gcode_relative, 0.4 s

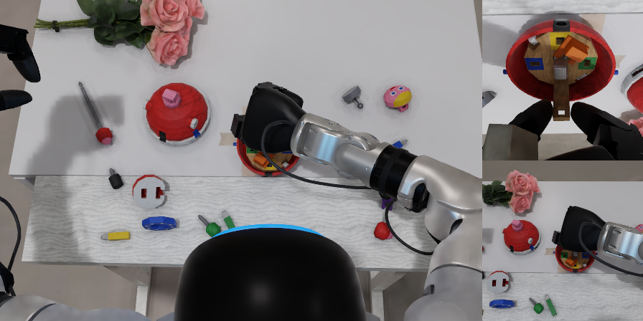R 351 1 76, 51 -2 -86, 5 100 1, 18, tips -8 65 126, -12 90 123, -48 36 55. L 301 274 308, -4 -61 -79, 89 -38 24, 13, tips 16 75 122, 16 94 127, 51 47 52. Camera -1 2 845, 35 5 -93, -1 -100 -6

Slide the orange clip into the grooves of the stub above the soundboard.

T1 G91 G1 X-8.6 Y0.1 Z14.2 A0.0 B0.2 C-0.2 S28.4
T1 M100 (thumb) -0.3 -1.4 0.4
T1 M100 (index) -0.4 1.2 0.4
T2 G91 G1 X0.0 Y0.0 Z0.0 A0.0 B0.0 C0.0 S15.0
